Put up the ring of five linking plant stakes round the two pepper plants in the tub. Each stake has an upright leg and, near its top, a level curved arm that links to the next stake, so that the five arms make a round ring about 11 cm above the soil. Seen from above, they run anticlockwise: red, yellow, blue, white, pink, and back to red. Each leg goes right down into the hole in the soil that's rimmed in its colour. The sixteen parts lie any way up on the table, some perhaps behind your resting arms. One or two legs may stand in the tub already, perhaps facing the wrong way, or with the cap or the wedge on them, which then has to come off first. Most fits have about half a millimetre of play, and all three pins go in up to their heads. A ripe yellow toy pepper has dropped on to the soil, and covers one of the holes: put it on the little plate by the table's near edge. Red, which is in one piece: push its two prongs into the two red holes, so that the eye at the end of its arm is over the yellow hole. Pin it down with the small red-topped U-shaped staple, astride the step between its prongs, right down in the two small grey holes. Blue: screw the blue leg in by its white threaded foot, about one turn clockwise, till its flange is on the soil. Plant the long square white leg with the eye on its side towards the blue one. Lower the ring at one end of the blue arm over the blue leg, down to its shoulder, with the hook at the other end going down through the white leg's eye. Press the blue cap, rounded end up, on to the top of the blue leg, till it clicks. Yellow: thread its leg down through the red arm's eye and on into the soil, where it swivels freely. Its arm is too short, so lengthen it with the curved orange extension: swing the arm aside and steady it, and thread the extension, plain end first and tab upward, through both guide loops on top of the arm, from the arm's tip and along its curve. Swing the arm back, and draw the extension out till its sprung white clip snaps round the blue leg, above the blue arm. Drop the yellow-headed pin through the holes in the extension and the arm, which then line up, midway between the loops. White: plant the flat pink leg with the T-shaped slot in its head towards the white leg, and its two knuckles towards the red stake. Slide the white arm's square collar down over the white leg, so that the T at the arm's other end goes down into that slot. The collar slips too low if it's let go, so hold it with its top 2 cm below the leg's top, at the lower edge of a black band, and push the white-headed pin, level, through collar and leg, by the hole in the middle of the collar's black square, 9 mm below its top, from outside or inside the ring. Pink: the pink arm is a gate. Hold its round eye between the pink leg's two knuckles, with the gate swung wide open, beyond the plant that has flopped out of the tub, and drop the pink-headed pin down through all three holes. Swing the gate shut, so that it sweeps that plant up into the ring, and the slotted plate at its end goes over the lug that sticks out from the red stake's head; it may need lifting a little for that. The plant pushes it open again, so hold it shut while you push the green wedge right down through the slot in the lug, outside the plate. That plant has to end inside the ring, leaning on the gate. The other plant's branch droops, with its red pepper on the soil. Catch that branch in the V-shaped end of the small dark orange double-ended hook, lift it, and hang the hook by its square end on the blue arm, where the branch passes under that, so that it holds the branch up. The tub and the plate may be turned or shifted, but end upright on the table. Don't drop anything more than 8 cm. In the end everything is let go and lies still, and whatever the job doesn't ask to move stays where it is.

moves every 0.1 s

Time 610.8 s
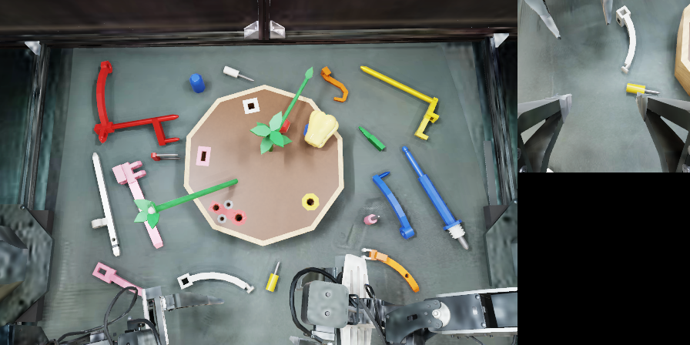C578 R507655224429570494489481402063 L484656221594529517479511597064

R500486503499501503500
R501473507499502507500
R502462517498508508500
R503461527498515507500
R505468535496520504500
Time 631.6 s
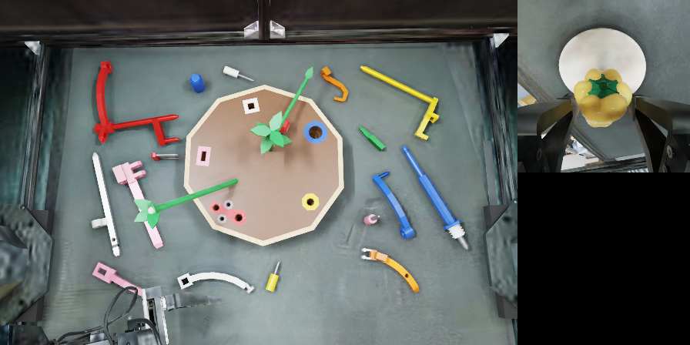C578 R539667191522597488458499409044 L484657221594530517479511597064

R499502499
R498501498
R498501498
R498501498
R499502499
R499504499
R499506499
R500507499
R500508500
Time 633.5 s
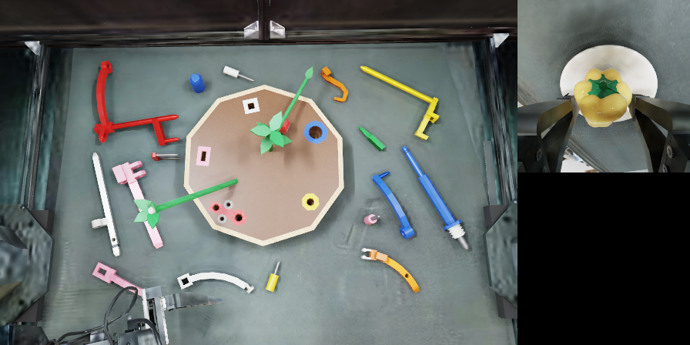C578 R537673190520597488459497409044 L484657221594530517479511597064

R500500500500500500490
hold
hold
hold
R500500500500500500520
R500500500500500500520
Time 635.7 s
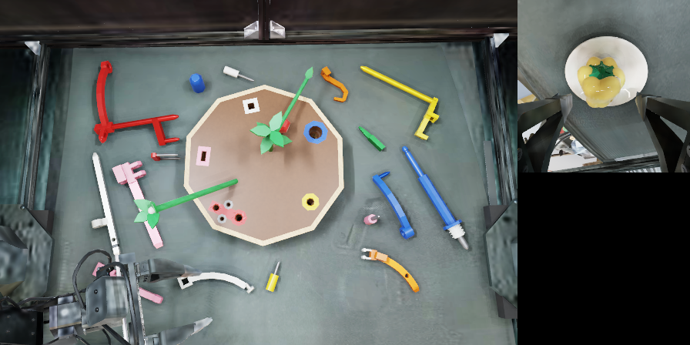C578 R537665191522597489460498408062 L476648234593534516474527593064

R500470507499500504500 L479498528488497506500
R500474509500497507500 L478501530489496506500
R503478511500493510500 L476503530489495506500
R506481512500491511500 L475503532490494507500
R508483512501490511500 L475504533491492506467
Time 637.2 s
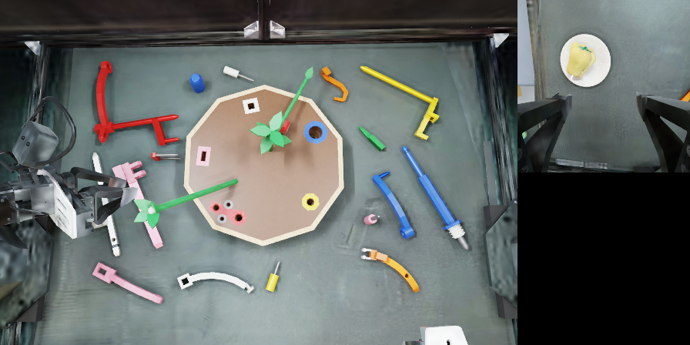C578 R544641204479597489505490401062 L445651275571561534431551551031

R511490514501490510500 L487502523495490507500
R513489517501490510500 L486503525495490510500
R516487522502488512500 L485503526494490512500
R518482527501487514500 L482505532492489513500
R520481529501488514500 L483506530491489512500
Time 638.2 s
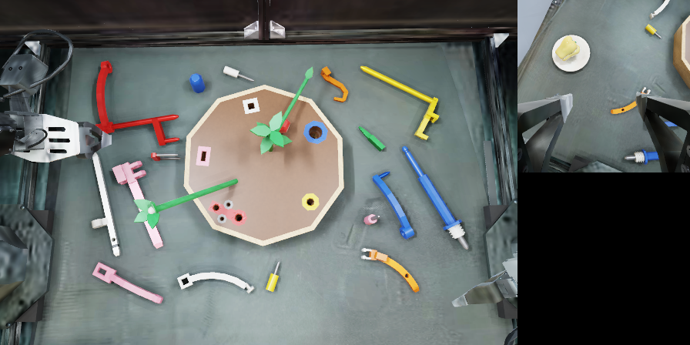C578 R558624223451585480538500407062 L431655295540586532408537514031

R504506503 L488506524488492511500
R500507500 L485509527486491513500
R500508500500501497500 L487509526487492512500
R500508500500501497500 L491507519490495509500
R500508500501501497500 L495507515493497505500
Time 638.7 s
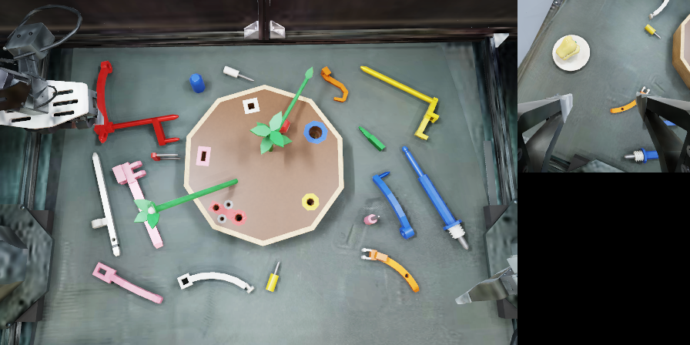C578 R559623223450584480538500407062 L425659304523595520403524498031

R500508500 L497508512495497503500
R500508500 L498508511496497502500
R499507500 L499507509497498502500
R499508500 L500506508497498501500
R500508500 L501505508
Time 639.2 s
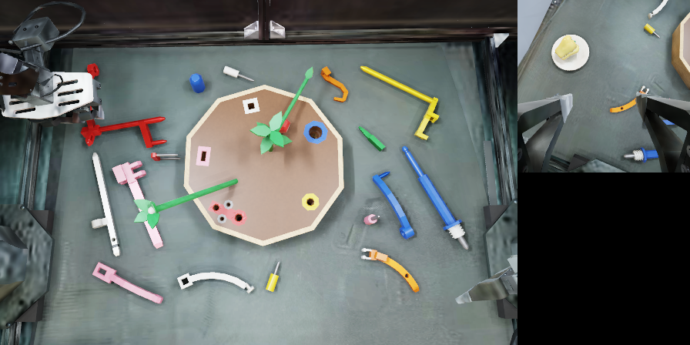C578 R559623223450585480538501407062 L424662307519597515402520493031

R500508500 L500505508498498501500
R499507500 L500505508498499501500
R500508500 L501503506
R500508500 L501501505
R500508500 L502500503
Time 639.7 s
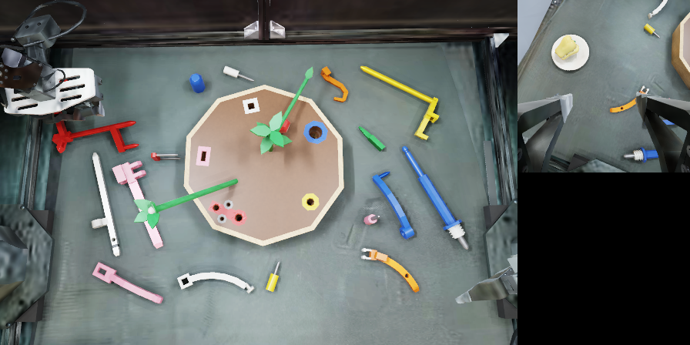C578 R559623223450585480538501407062 L423664309518597514402519490031

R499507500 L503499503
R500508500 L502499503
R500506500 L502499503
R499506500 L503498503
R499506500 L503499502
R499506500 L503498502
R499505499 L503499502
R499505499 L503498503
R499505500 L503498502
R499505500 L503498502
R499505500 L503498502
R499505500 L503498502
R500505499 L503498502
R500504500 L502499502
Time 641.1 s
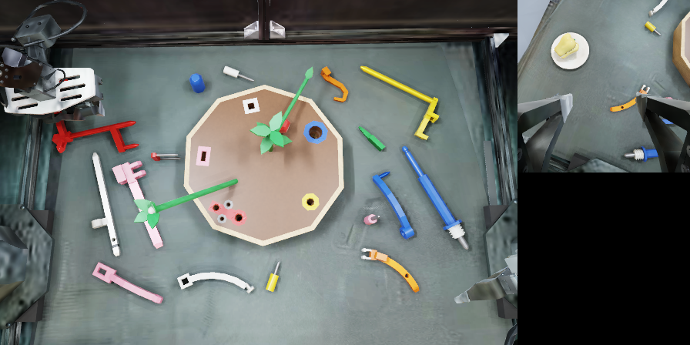C578 R559624223451585481537500407062 L423664309518597514402519491031

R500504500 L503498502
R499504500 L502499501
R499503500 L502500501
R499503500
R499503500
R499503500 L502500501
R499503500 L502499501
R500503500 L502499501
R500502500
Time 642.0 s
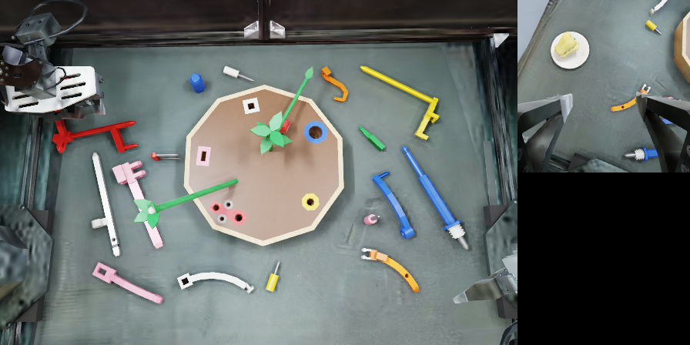C578 R559625223452586481537500407062 L423664309518597514402519491031

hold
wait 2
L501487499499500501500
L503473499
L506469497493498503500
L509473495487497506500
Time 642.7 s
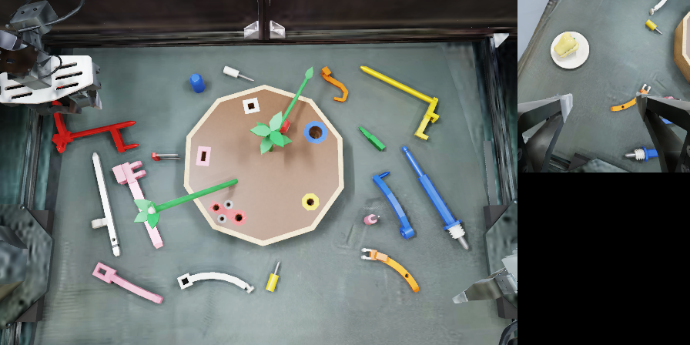C578 R559625223452586481537500407062 L424656309516598508402516488031

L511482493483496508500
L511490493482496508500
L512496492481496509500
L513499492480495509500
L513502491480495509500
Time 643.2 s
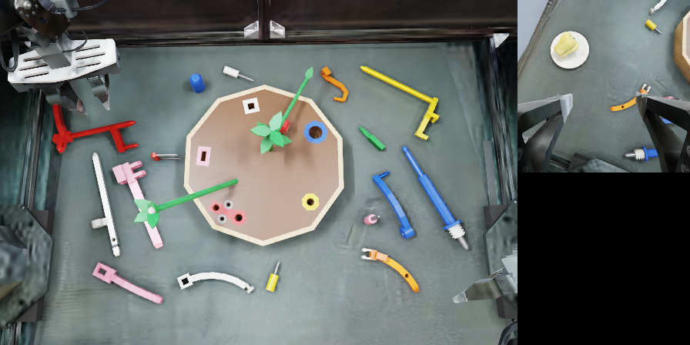C578 R559625223452586481537500407062 L429653306503598480402499480031

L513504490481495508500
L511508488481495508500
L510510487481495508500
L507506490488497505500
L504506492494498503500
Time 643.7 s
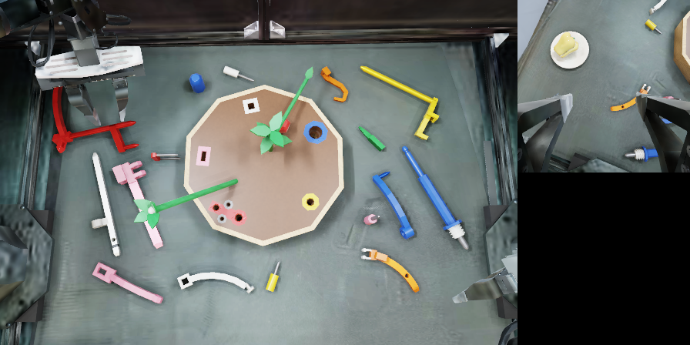C578 R559625223452586481537500407062 L433658302496590456404484476031

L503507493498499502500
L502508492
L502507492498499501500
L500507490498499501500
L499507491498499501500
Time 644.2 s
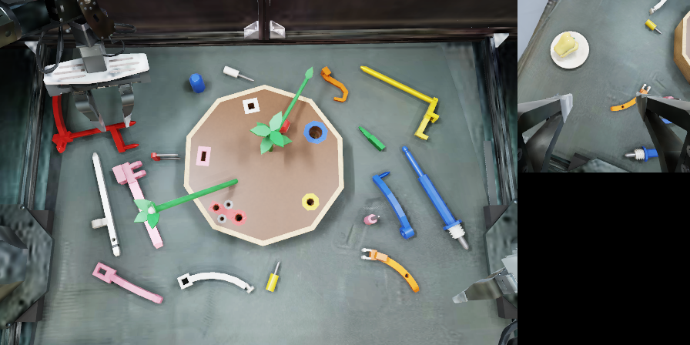C578 R559625223452586481537500407062 L434661301495589455404483476031

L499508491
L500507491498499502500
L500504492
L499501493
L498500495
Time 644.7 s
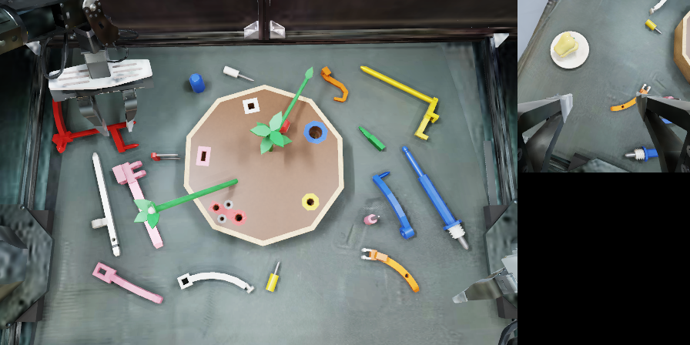C578 R559625223452586481537500407062 L435663300495588454405482476031

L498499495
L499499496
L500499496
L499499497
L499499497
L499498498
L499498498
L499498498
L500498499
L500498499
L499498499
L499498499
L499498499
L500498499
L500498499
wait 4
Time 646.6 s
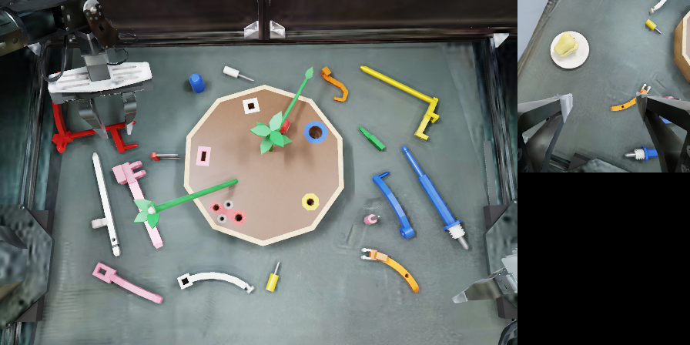C578 R559625223452586481537500407062 L434663299494588453405480476031

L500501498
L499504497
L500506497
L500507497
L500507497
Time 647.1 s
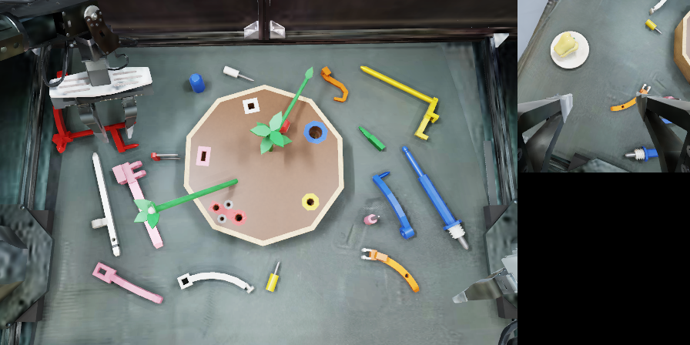C578 R559625223452586481537500407062 L434665297494588453405481475031

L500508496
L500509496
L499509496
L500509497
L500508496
